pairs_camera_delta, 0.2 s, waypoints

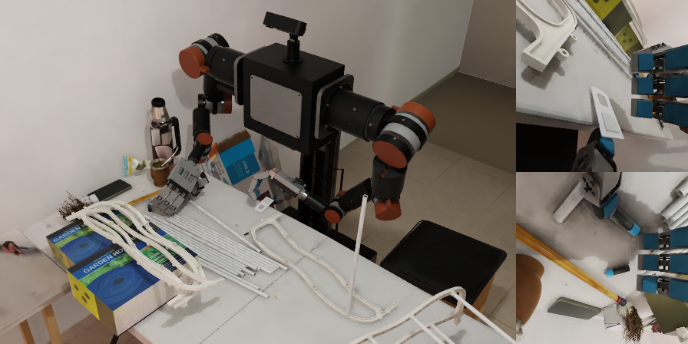R -335 123 2229, -54 50 68, 66 -25 71, 54, tips -99 -58 140, -110 -127 142, -83 -143 139, -56 -158 135. L 28 106 2235, -60 75 27, -78 -49 -38, 41, tips -102 64 137, -100 117 136, -74 133 134, -45 144 128. Camera 1380, 0 -83 -56

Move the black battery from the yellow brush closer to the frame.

R: position x=+0 y=+0 z=+0 rotation rx=+0.0 ry=-0.1 rz=+0.0 grip=-18 thumb thumb_x=+0 thumb_y=-3 thumb_z=-2 index index_x=+5 index_y=+7 index_z=-2 middle middle_x=+13 middle_y=+21 middle_z=-9 ring ring_x=+12 ring_y=+20 ring_z=-10 | L: position x=+1 y=+0 z=+1 grip=-41 thumb thumb_x=+2 thumb_y=+13 thumb_z=-9 index index_x=+22 index_y=-35 index_z=-29 middle middle_x=+22 middle_y=-39 middle_z=-33 ring ring_x=+18 ring_y=-36 ring_z=-37
